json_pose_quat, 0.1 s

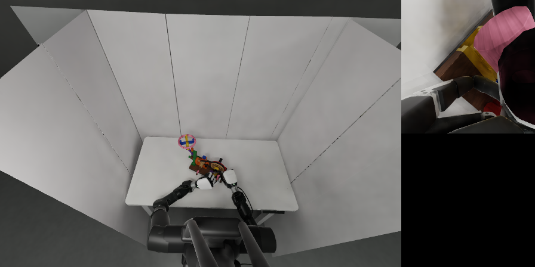R 447 -111 27, 43 32 -84, 78 33 53, 0, tips -3 146 169, -4 163 173, -9 119 109, -35 125 113, -59 129 105. L 405 -76 111, 66 -73 -20, -49 -61 62, 16, tips 6 136 177, 8 174 178, 12 121 112, 39 124 115, 64 129 106. Camera -107 55 1200, 64 -1 -77, 1 -100 1
{"right": {"position": [0.447, -0.111, 0.027], "rotation": [0.098, 0.514, 0.811, 0.262], "gripper": 0.000, "thumb": [-0.003, 0.146, 0.169], "index": [-0.004, 0.163, 0.173], "middle": [-0.009, 0.119, 0.109], "ring": [-0.035, 0.125, 0.113], "little": [-0.059, 0.129, 0.105]}, "left": {"position": [0.405, -0.076, 0.111], "rotation": [0.438, 0.771, -0.057, 0.459], "gripper": 0.016, "thumb": [0.006, 0.136, 0.177], "index": [0.008, 0.174, 0.178], "middle": [0.012, 0.121, 0.112], "ring": [0.039, 0.124, 0.115], "little": [0.064, 0.129, 0.106]}}

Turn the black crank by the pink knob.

{"right": {"position": [0.443, -0.107, 0.020], "rotation": [0.090, 0.510, 0.817, 0.255], "index": [-0.004, 0.162, 0.173], "middle": [-0.009, 0.119, 0.108]}, "left": {"position": [0.406, -0.074, 0.121], "rotation": [0.443, 0.767, -0.058, 0.460], "gripper": 0.000, "thumb": [0.006, 0.135, 0.177], "index": [0.008, 0.173, 0.178]}}
